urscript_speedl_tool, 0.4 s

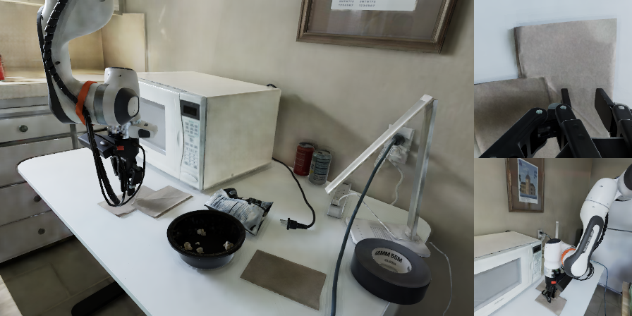R -290 436 780, 0 100 -1, -76 1 65, 32. Camera 471, 3 37 93, 100 -8 0

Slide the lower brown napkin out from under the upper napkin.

speedl(in_tool([0.000, -0.001, 0.022, 0.00, 0.00, 0.00]), a=5)
rq_move(163)
